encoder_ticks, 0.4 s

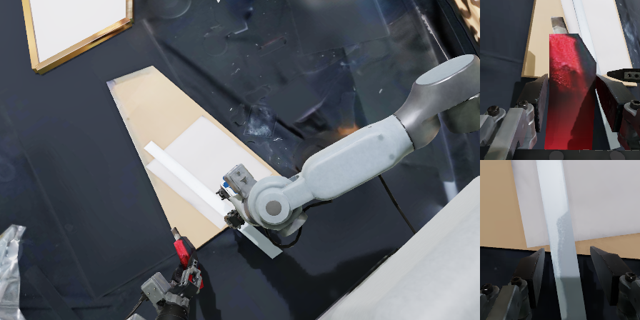R joints -30 73 -58 83 103 -10 63, 342 44 57, 27 8 -96, 5 -100 -6, 44. L joints 84 -40 0 -89 -73 7 15, 320 201 101, 55 -56 -62, -11 -79 61, 43. Camera 143 200 1126, 26 -22 -94, -64 -77 0
1704,2880,1391,2998,3216,1934,2770,44,2999,1597,2048,1036,1214,2122,2213,43

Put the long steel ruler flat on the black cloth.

1685,2909,1358,2948,3153,1903,2750,48,2934,1642,2103,1164,1486,1933,2352,22
